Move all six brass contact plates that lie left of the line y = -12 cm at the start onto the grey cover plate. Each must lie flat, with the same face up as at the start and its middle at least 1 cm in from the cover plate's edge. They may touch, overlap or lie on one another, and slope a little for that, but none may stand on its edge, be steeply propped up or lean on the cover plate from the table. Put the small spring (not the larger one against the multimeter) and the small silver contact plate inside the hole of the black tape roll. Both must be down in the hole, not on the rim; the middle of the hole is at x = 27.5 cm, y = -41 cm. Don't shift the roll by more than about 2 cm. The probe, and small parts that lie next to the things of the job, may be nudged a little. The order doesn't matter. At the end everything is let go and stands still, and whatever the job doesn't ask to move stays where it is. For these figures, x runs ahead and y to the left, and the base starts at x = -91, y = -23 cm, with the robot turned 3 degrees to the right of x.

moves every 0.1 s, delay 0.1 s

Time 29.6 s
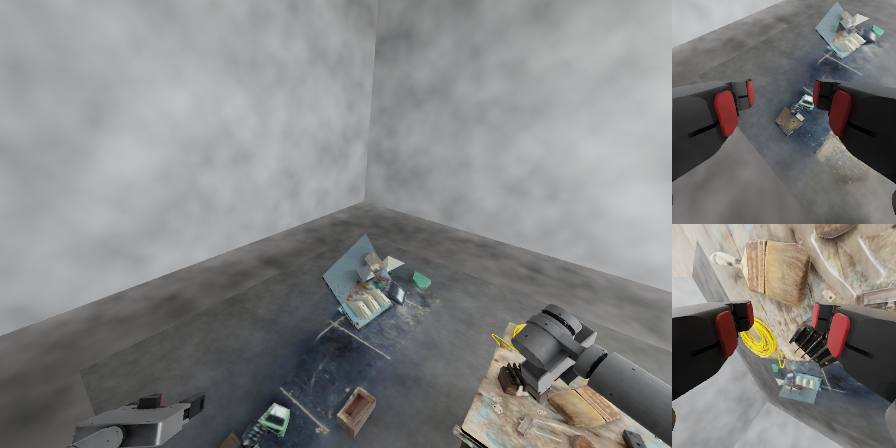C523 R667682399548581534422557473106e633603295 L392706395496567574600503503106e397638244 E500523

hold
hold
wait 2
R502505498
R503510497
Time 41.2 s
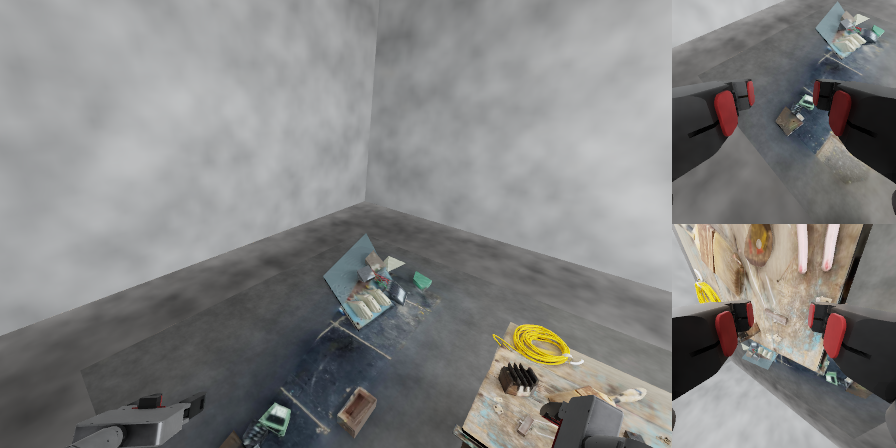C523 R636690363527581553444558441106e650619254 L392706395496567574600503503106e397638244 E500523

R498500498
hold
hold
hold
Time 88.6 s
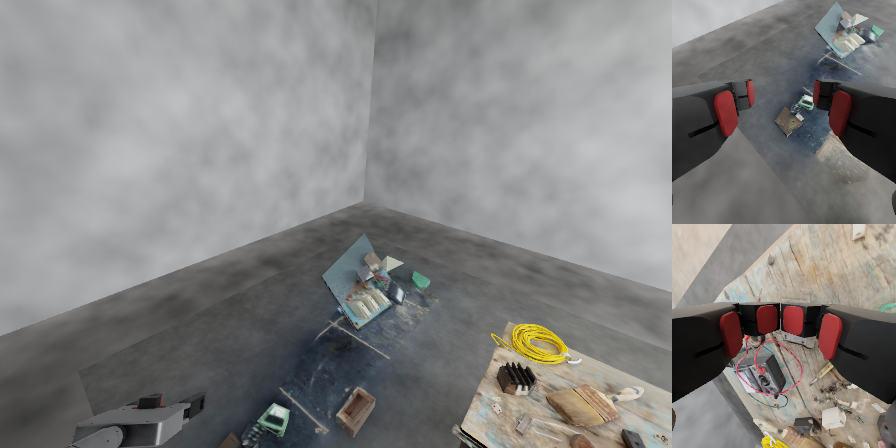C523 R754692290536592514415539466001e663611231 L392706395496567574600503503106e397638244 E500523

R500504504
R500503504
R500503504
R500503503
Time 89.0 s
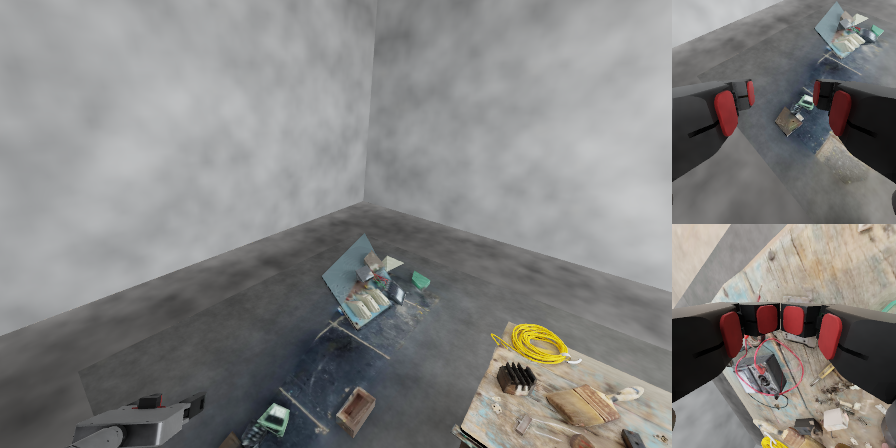C523 R754693292537592515415539466001e663611232 L392706395496567574600503503106e397638244 E500523

R499503503
R499503503
R500503503
R500502502
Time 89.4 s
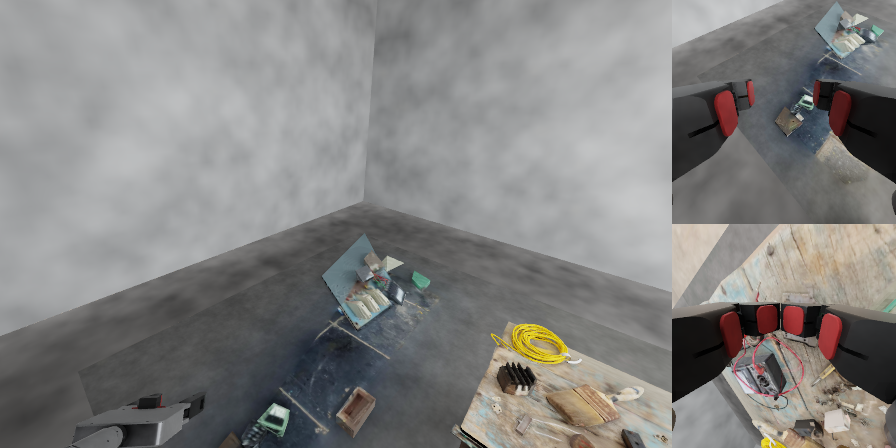C523 R754695293537592515415539466001e663611233 L392706395496567574600503503106e397638244 E500523

R500502501
R500503500
R500504500
R500504500
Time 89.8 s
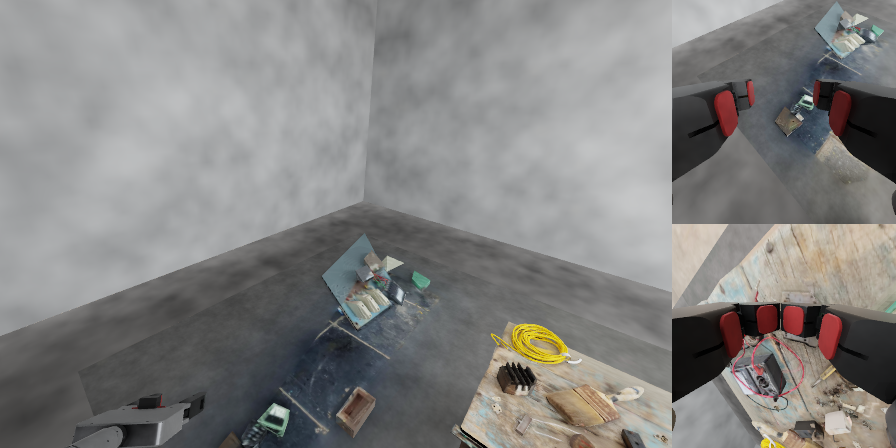C523 R754696294537592515415539466001e663612233 L392706395496567574600503503106e397638244 E500523

R500503500
R500503500
R500503500
hold
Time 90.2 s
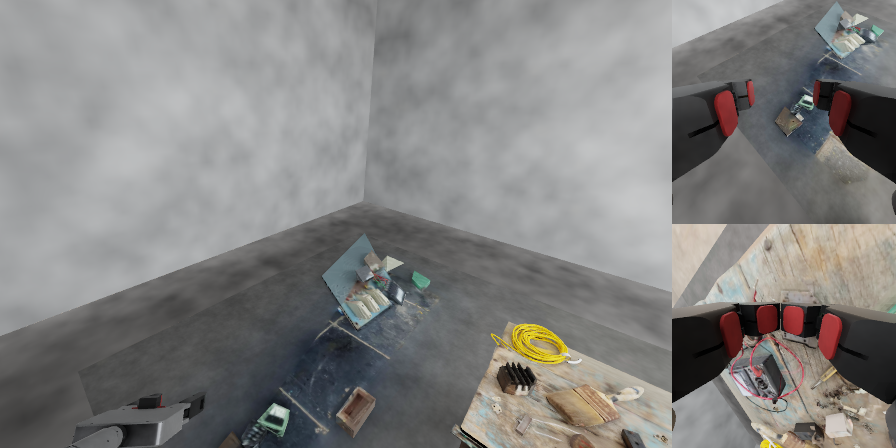C523 R754697294537592515415539466001e662612233 L392706395496567574600503503106e397638244 E500523

hold
hold
hold
R498494499498501504540
R496489499497501508540
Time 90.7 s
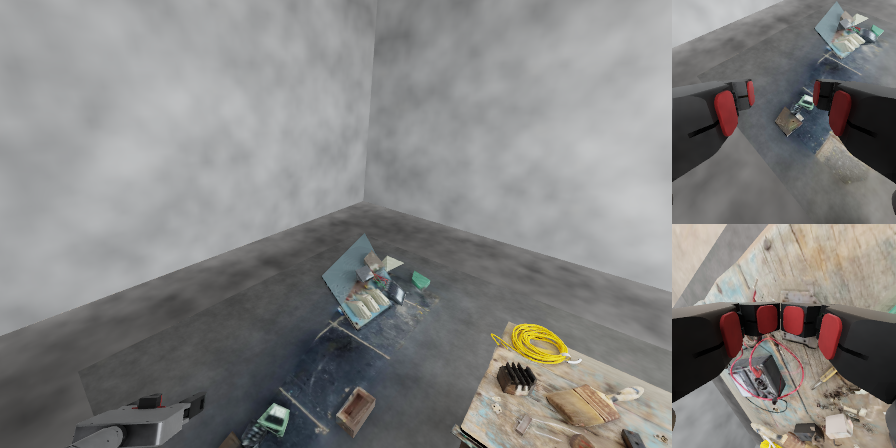C523 R753698294535593514414538466013e663611234 L392706395496567574600503503106e397638244 E500523

R497484499497500509540
R496485499497500509540
R498485501499500505540
R500485502500500501525
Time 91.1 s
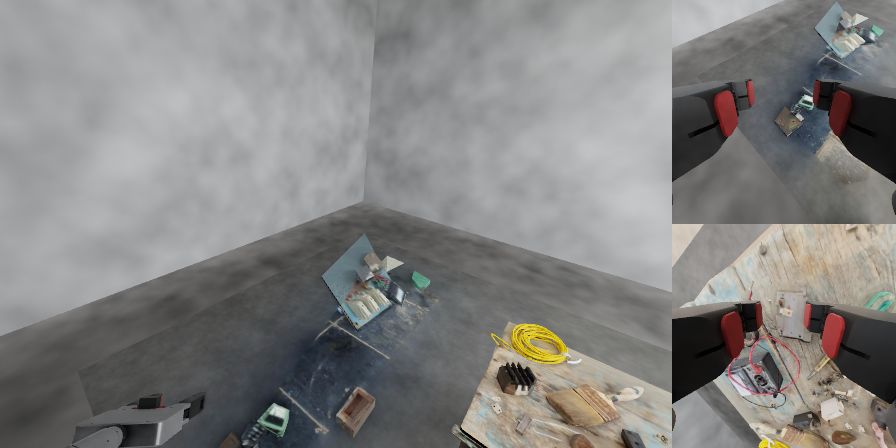C523 R752692293524597509410526465091e670601243 L392706395496567574600503503106e397638244 E500523

R500487500500500500508
R500487500
R501492500
R500498500
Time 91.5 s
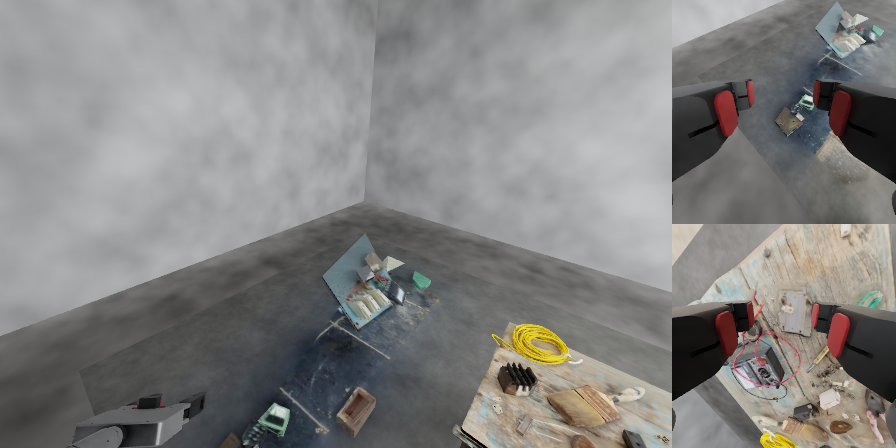C523 R752688293523597509410525465106e671599244 L392706395496567574600503503106e397638244 E500523

hold
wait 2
R498494499
R497489497
R496488496
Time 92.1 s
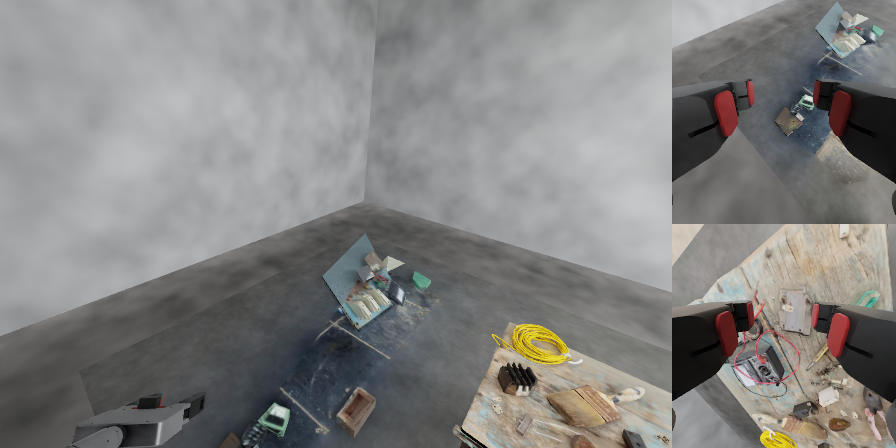C523 R751686293523597509410525464106e671599244 L392706395496567574600503503106e397638244 E500523

R496487495
R497489496
R496490496
R494489496
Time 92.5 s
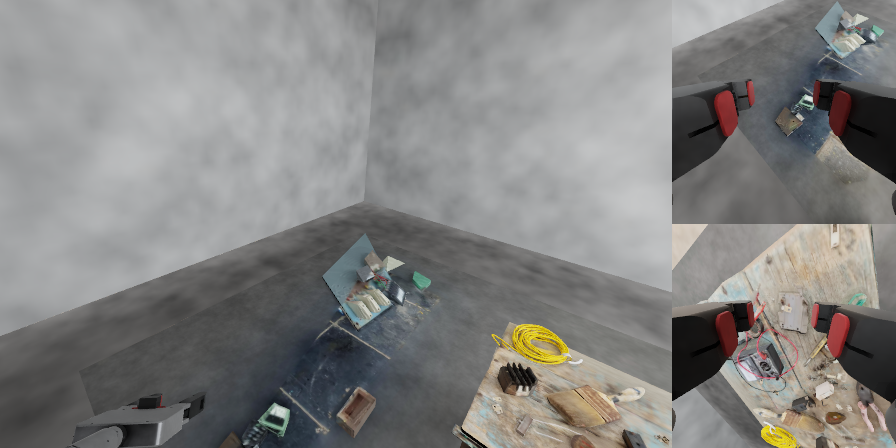C523 R749681291523597509410525464106e672598242 L392706395496567574600503503106e397638244 E500523

R493488496
R493488496
R494489496
R494489496
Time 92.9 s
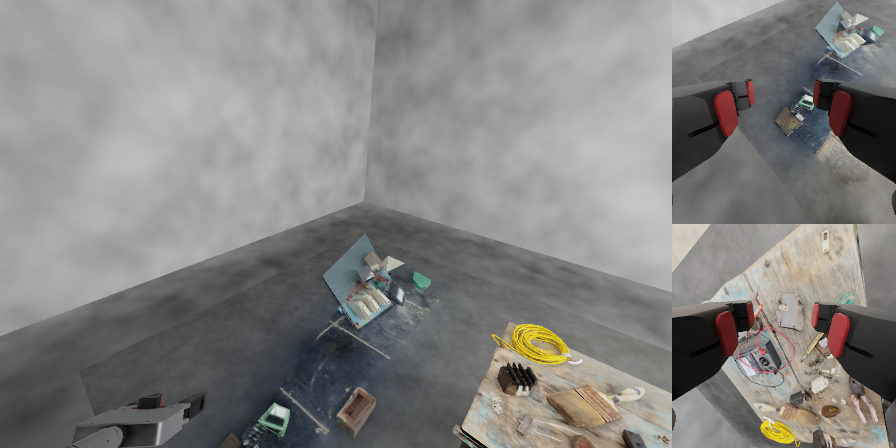C523 R747676289523597509410525464106e672598240 L392706395496567574600503503106e397638244 E500523

R497493497
R499499499
hold
hold
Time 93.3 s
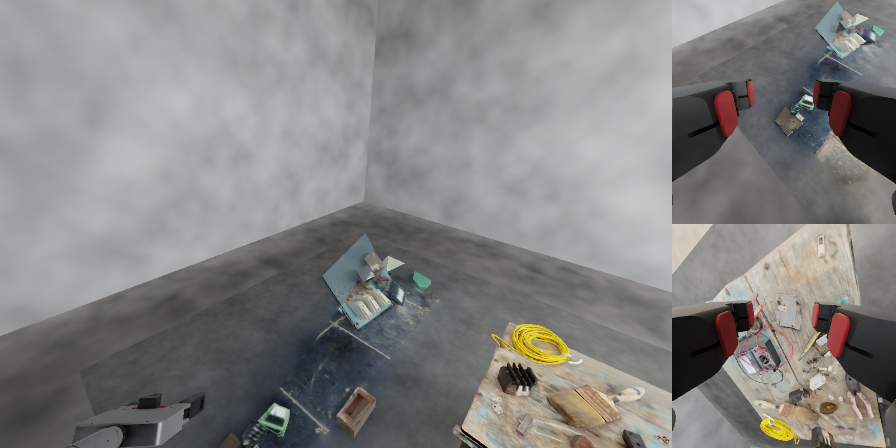C523 R746673288523597509410525464106e672598239 L392706395496567574600503503106e397638244 E500523

hold
R500499504500499499500e500500501
R499499517501496498500e499500503
R497499534502493497500e499500507
R494499550503489496500e499500511
R488499565504485495500e498501514
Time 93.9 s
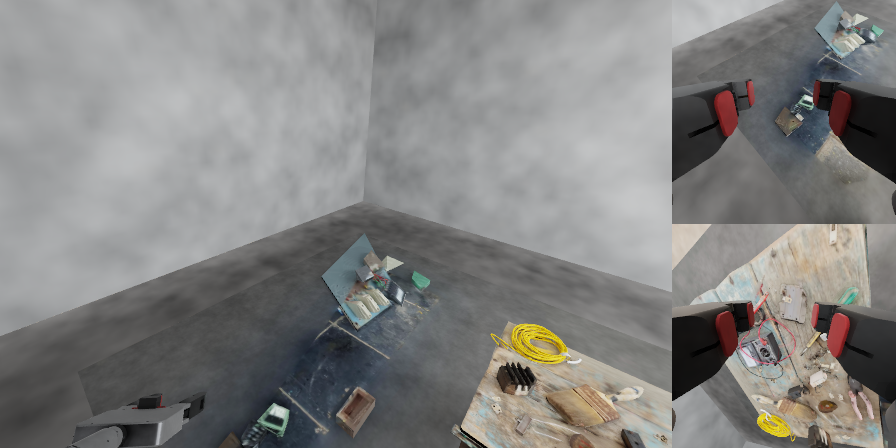C523 R745673298526596513414529458106e672598241 L392706395496567574600503503106e397638244 E500523

R478499578505482495500e497501516
R467499590506480495500e496500519
R455499596507478495500e496500521
R440499599507477496500e495500523
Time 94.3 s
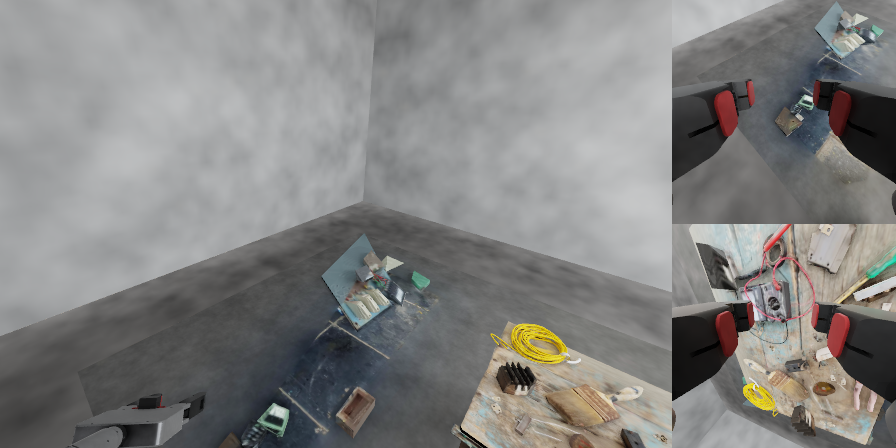C523 R731673338528591530434541437106e670598250 L392706395496567574600503503106e397638244 E500523

R425501598507476497500e494499525
R412502593507475498500e493499525
R402504584507474500500e492499525
R395504573507475501500e491498524
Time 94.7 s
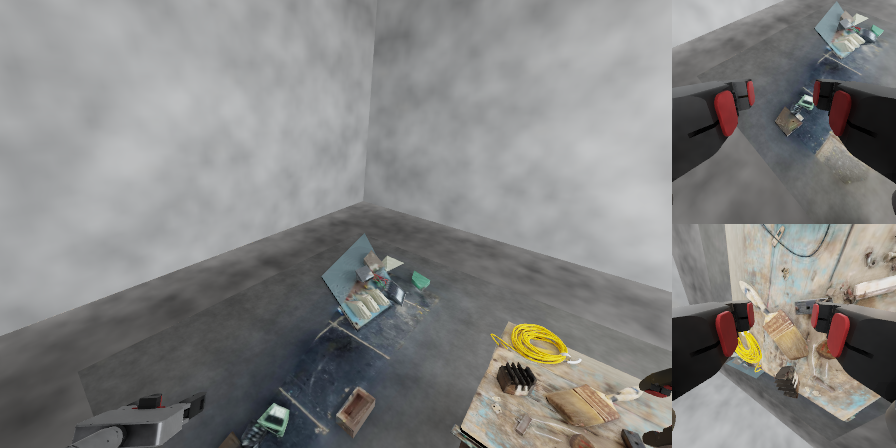C523 R695674378515586548462550422106e667598260 L392706395496567574600503503106e397638244 E500523

R391505560506477501500e491498523
R393508546505478502500e491497523
R398508534504480503500e491497521
R407508523503482503500e491497519
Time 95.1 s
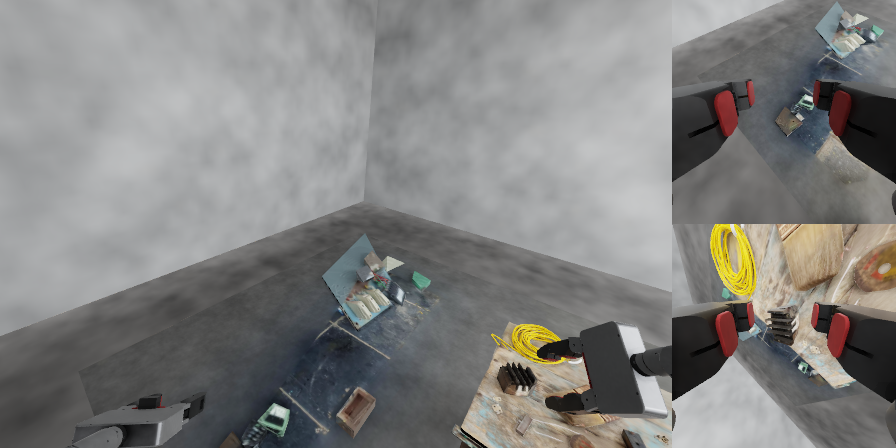C523 R649677399495583556487555418106e663597269 L392706395496567574600503503106e397638244 E500523

R420509513502485502500e492497516
R436507507501488502500e494497513
R454505503501492502500e495498509
R473502501501495501500e497499504
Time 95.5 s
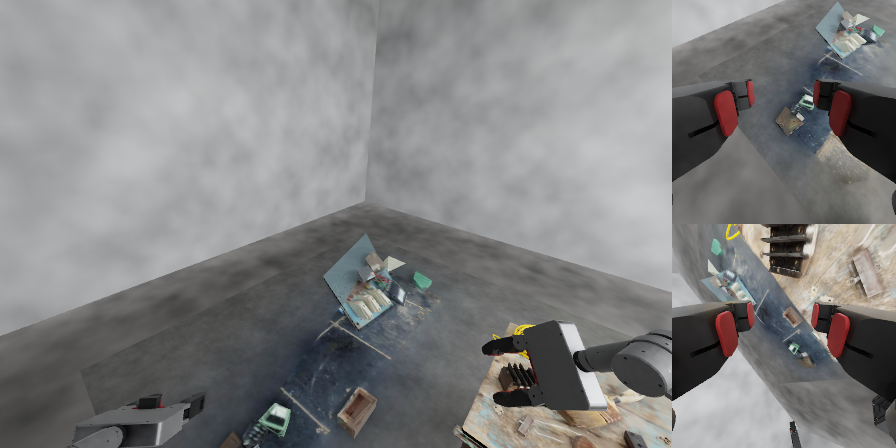C523 R623680403483581556500557418106e661596274 L392706395496567574600503503106e397638244 E500523

R490501500e499499502
R498500500
hold
hold
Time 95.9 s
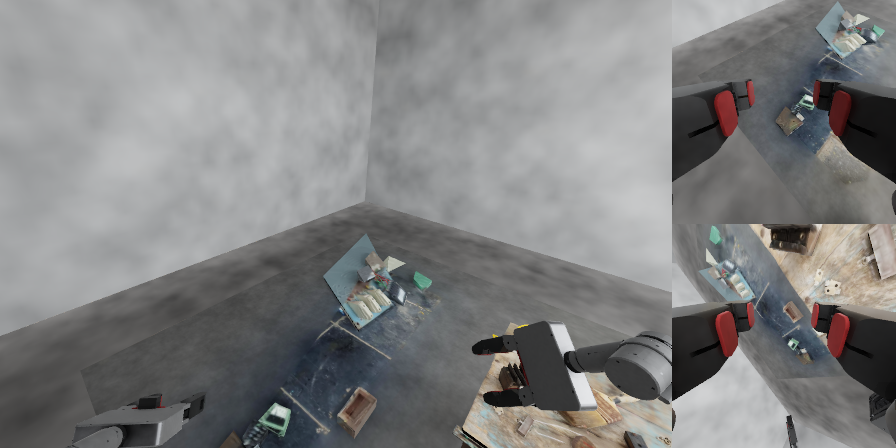C523 R618680403481581556502557418106e660596275 L392706395496567574600503503106e397638244 E500523

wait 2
R502506501
R504511502
R504512502
R504513501
R504513502
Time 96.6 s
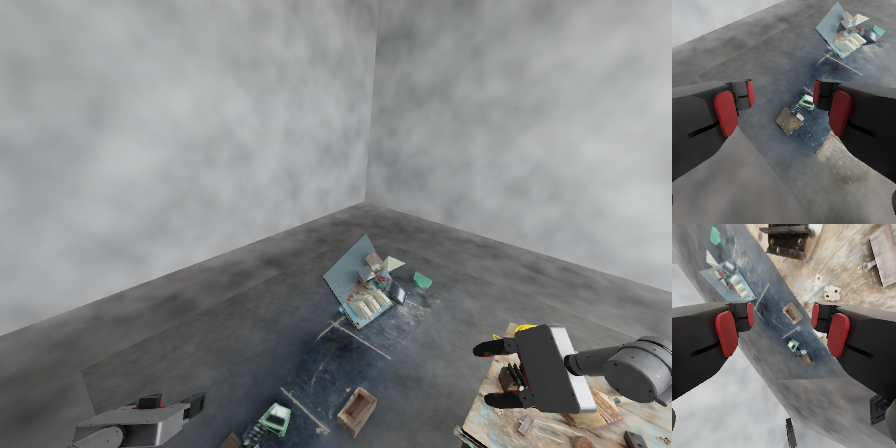C523 R620684404481580556502558418106e660597275 L392706395496567574600503503106e397638244 E500523

R504512502
R502509501
R500506500
R500506497
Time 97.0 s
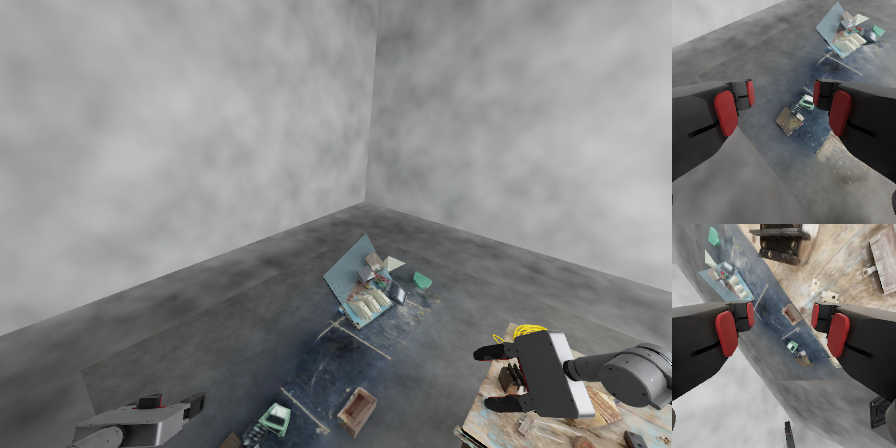C523 R621688405481580556502558418106e659598275 L392706395496567574600503503106e397638244 E500523

R501506494
R499503490500507500500
R498502487500513500500
R500501490500510500500
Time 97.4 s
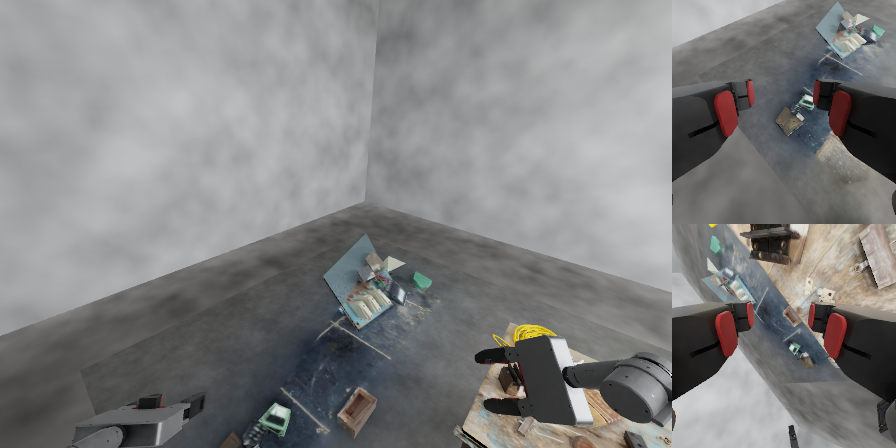C523 R621690402485580558496558419106e659600272 L392706395496567574600503503106e397638244 E500523

R502501492499511500500
R504501492499515500500
R504501491500516499500
R504500491500516499500
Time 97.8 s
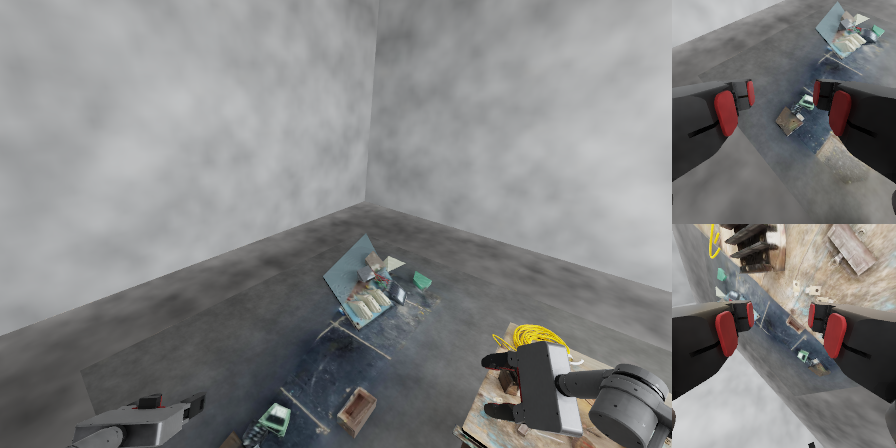C523 R623690398499580560478558422106e656605271 L392706395496567574600503503106e397638244 E500523

R505500490500516500500
R505501489500516500500
R505501489500516500500
R504500489500516500500
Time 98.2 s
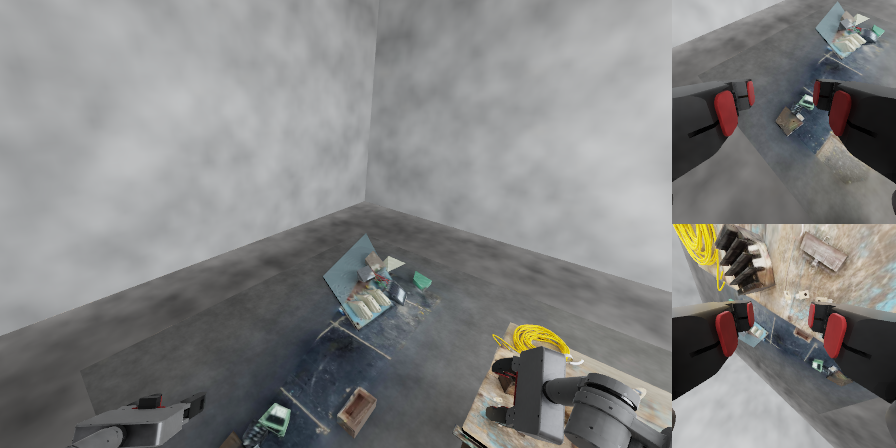C523 R625690394511580559461558428106e651610273 L392706395496567574600503503106e397638244 E500523

R503500488500516500500
R503500488500516500500
R501500487500512500500
R499500487500509500500
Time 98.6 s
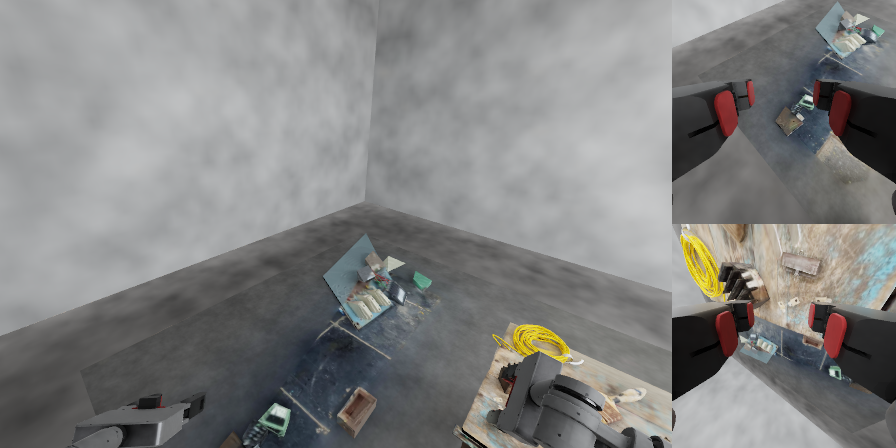C523 R626690388525580554444558440106e642614277 L392706395496567574600503503106e397638244 E500523

R500500486500508499500
R499501486500507500500
R499501488500506500500
R499500492499504500500
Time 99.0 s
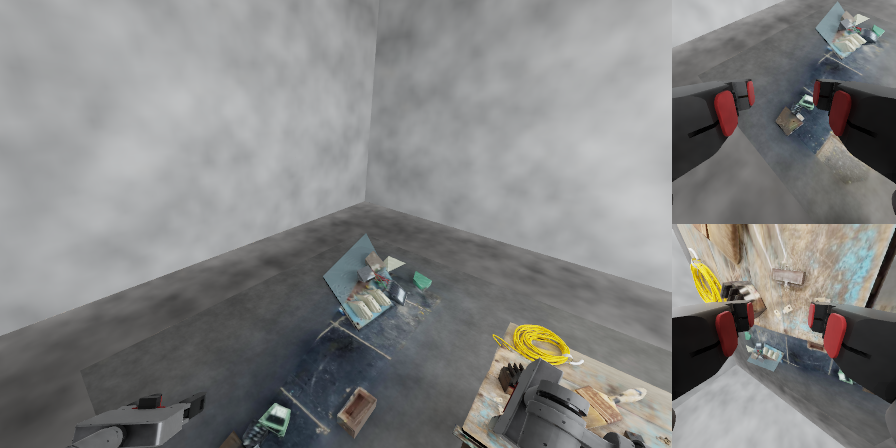C523 R626690383530580552439558446106e638616278 L392706395496567574600503503106e397638244 E500523

R498500493
R497500492
R496501492
R497501492
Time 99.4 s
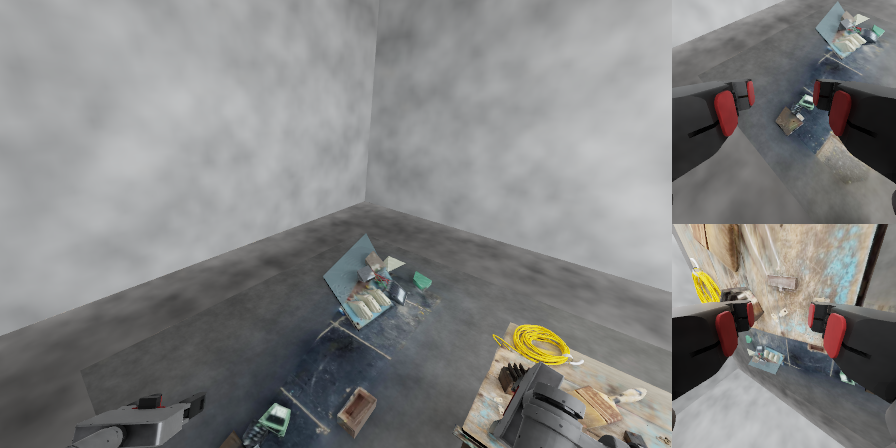C523 R625690380532580550437558447106e636617278 L392706395496567574600503503106e397638244 E500523

R498500493
R497501493
R497501494
R498500495
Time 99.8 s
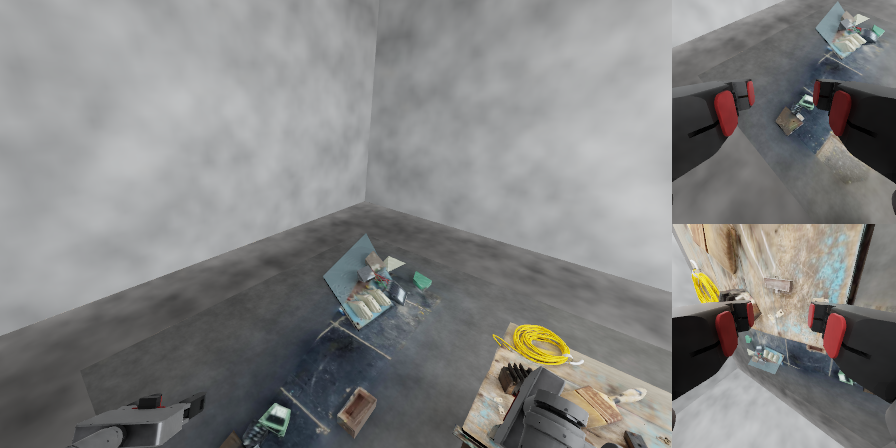C523 R624690377532580550437558447106e636618276 L392706395496567574600503503106e397638244 E500523

R498500495
R498501496
R499501497
R499500497
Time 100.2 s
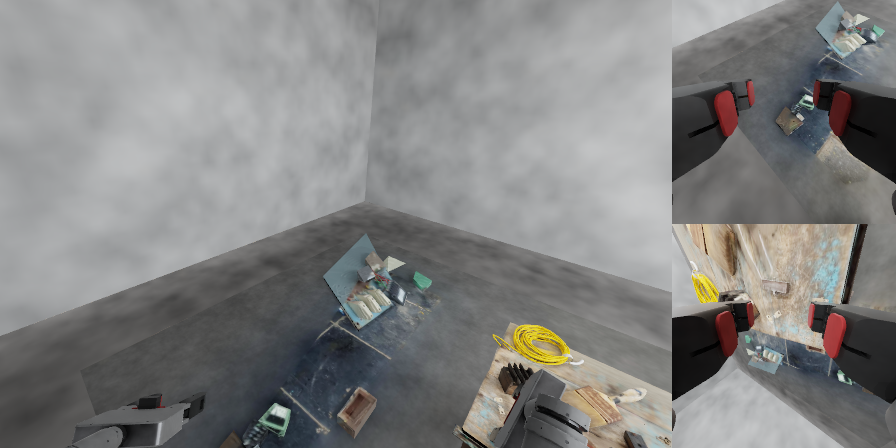C523 R623690376532580550437558447106e636618276 L392706395496567574600503503106e397638244 E500523

R498500496
R498501496
R498501496
R497500496
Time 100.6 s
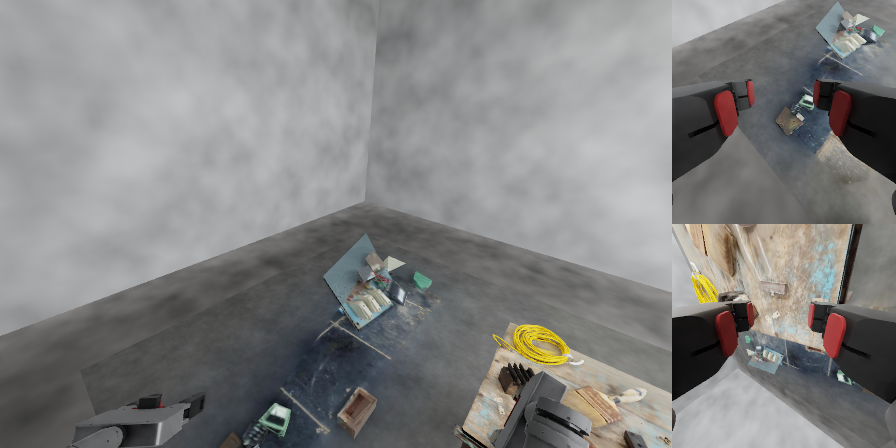C523 R623690375532580550437558447105e636619275 L392706395496567574600503503106e397638244 E500523

R497500496
R498501497
R498501497
R498500497
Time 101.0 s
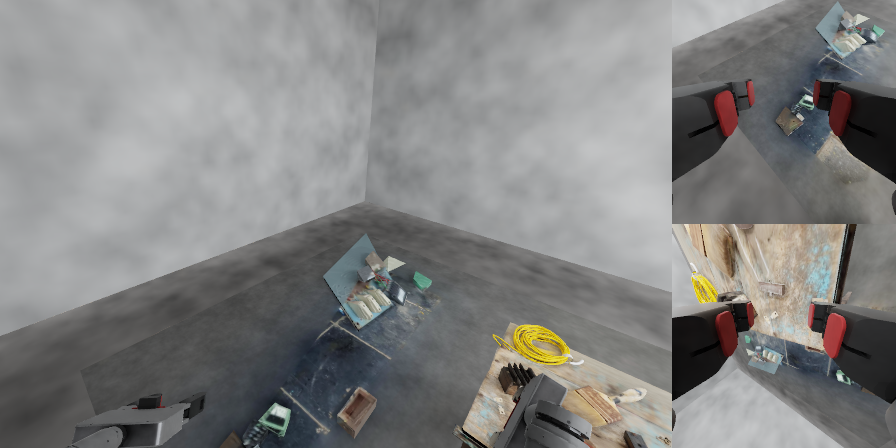C523 R622690373532580550437558448106e636619275 L392706395496567574600503503106e397638244 E500523

R499500498
hold
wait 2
R496500495
R492500492
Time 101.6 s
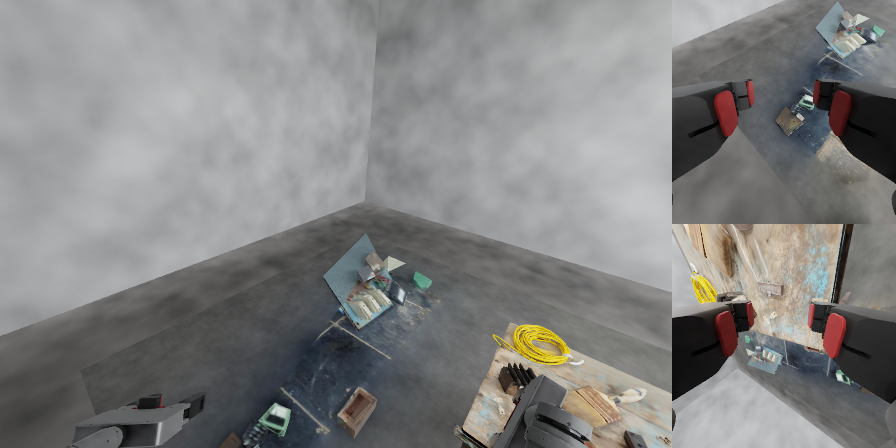C523 R621690372532580550437558447106e636620274 L392706395496567574600503503106e397638244 E500523

R495498495
R499495499
R500493500
R500492500
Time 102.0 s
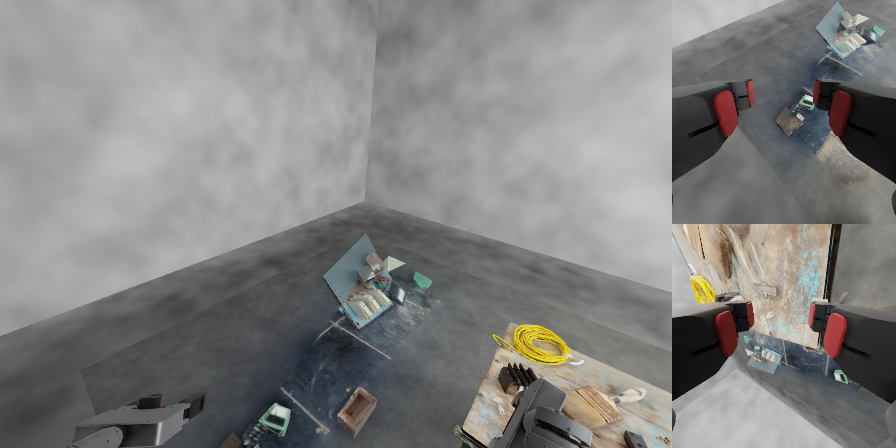C523 R620689370532581550437557447106e635620274 L392706395496567574600503503106e397638244 E500523

R495494497500499497500
R491497493500498495500
R488498492500498495500
R489498492499498495500
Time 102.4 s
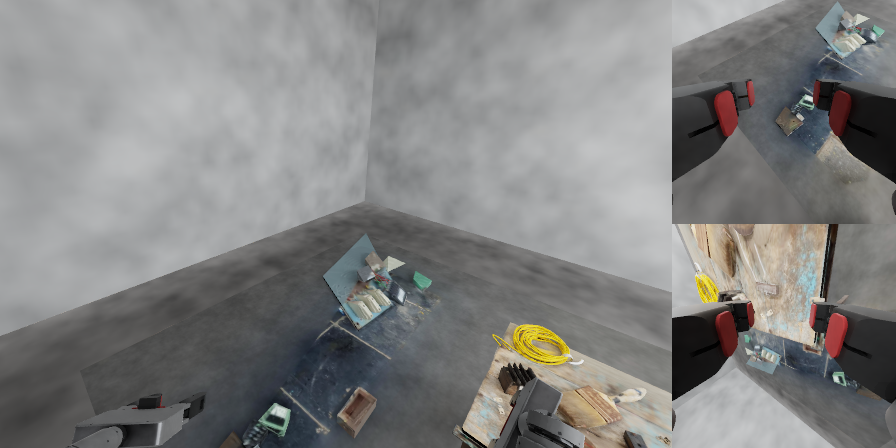C523 R616687368535579550442560446106e631621276 L392706395496567574600503503106e397638244 E500523

R489498492499498494500
R493498495500499496500
R497504497
R500511496501501498500
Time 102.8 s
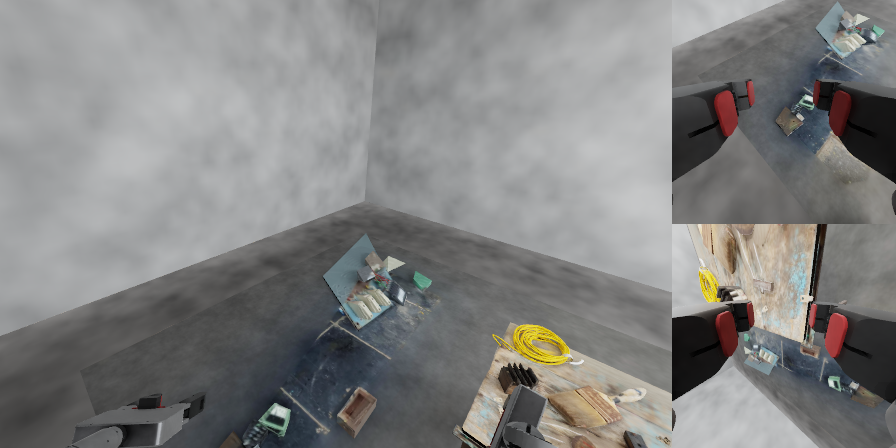C523 R613687365538577551446563445106e626622277 L392706395496567574600503503106e397638244 E500523

R500513496501501497500
R499512496501500497500
R500511496
R500510497501500498500
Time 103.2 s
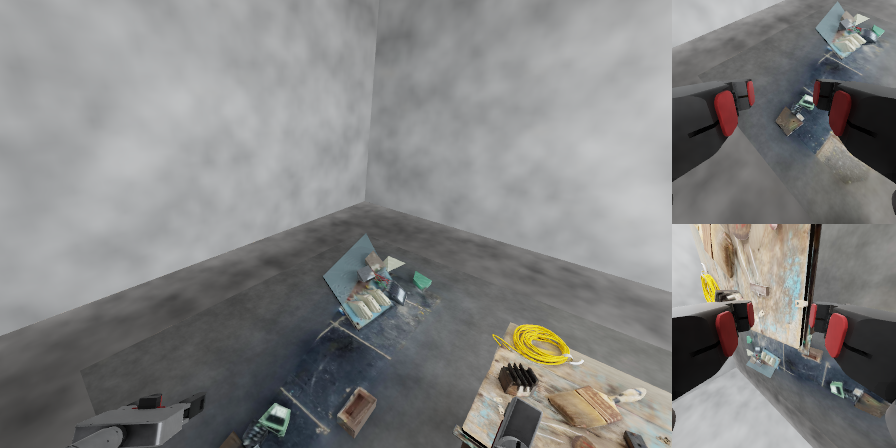C523 R613692363541575551448566445106e625624275 L392706395496567574600503503106e397638244 E500523

R500509498
R499508498501501499500
R500507498501501499500
R500504498
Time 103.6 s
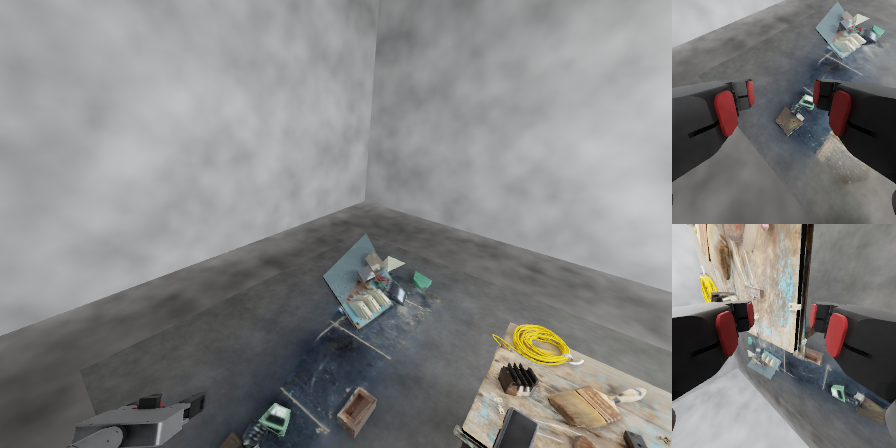C523 R613696362544574552449567447106e624625274 L392706395496567574600503503106e397638244 E500523

R500504499500500499500
R500505499
R499505499501500499500
R500504499
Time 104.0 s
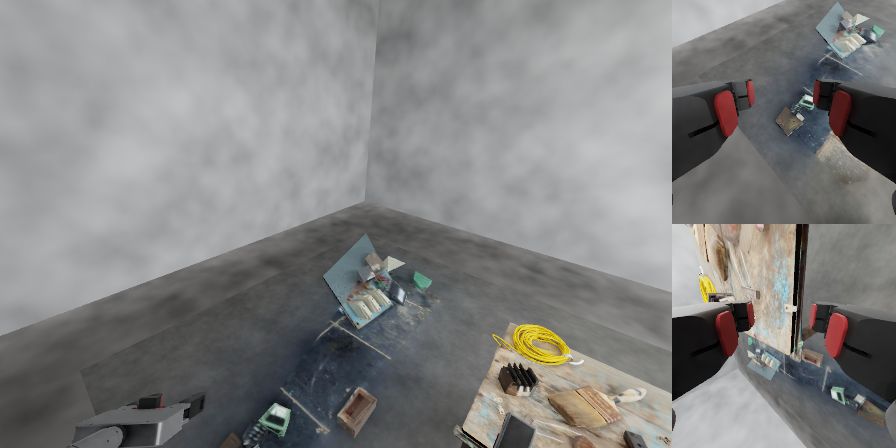C523 R613698361545573552450568447106e623626273 L392706395496567574600503503106e397638244 E500523

R499504499
R500504499500500499500
R500504499
R500503499
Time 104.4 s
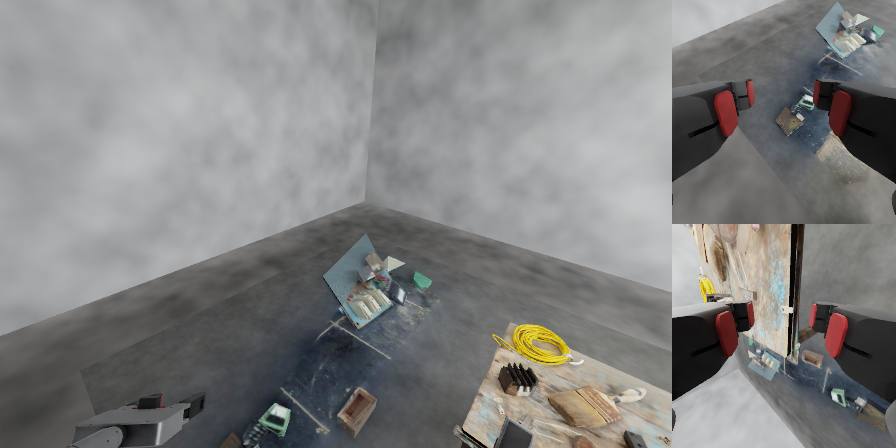C523 R613700361545572552450569447106e622626272 L392706395496567574600503503106e397638244 E500523

R500502499501500499500
R500503499
R500503499
R500503500
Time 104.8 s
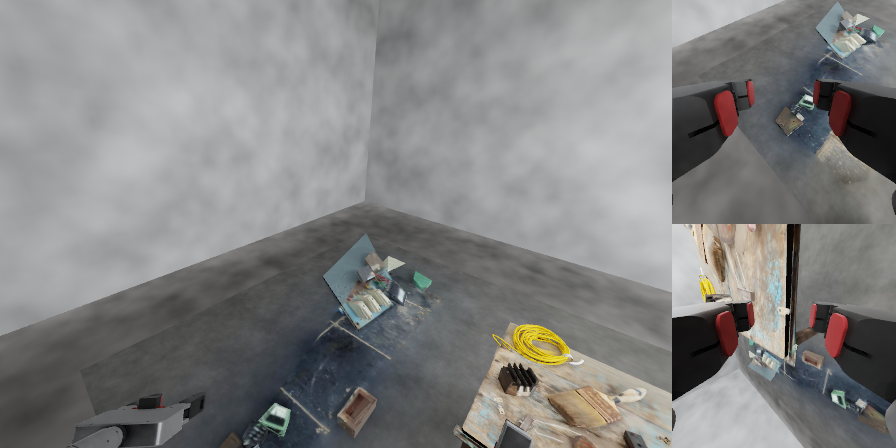C523 R613702360546572552451570448106e622627271 L392706395496567574600503503106e397638244 E500523

R499503500500500499500
R499503499
R500503499
R501503499500500499500
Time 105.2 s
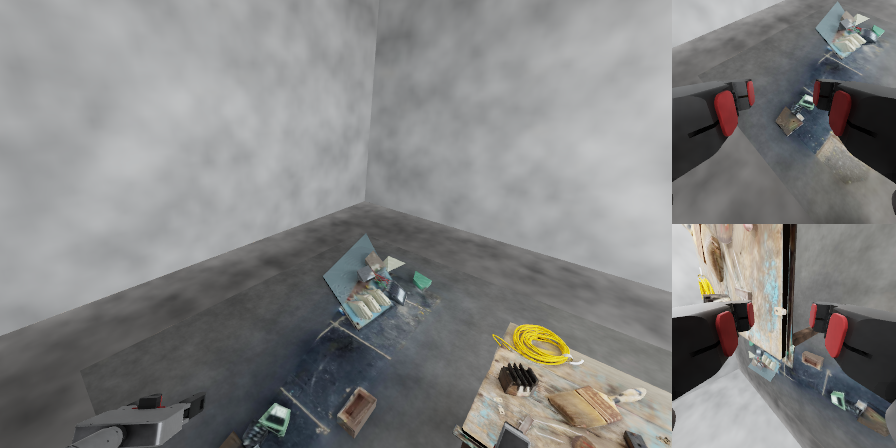C523 R612703360547571552452570448106e621627271 L392706395496567574600503503106e397638244 E500523

hold
hold
hold
hold
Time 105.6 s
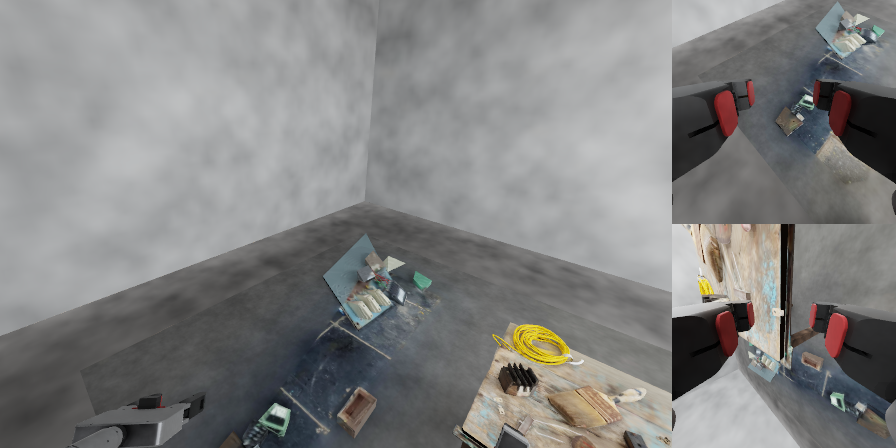C523 R613704359547571552452570448106e621627271 L392706395496567574600503503106e397638244 E500523

R500498501501500500460
R501498500501500500460
R501499500500500500460
R501500500500500500460
R500500500
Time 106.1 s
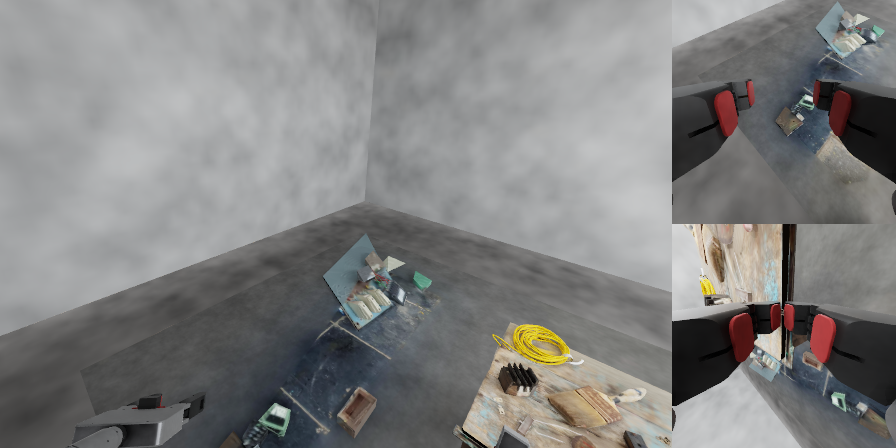C523 R613703360548570553452571449017e621627271 L392706395496567574600503503106e397638244 E500523

R502501498499501500491
R501500499499500500484
hold
hold
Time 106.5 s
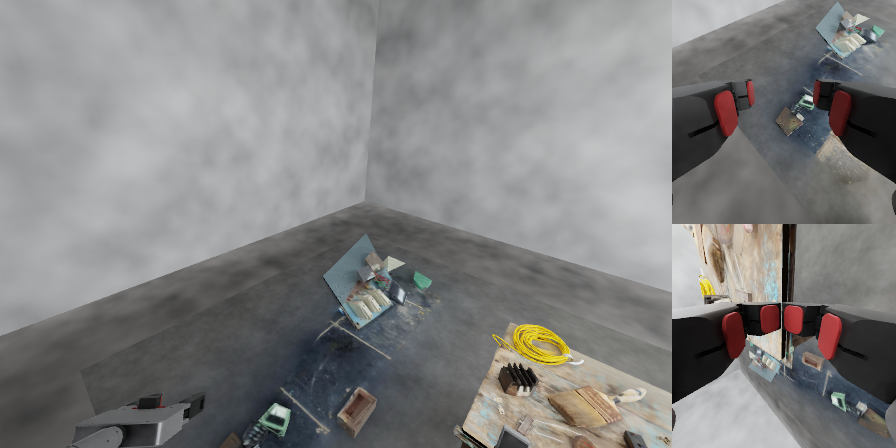C523 R613703359547571552452571448002e621627271 L392706395496567574600503503106e397638244 E500523

R500499500500500500505
R500499500500500500505
hold
R500494500
R499488500
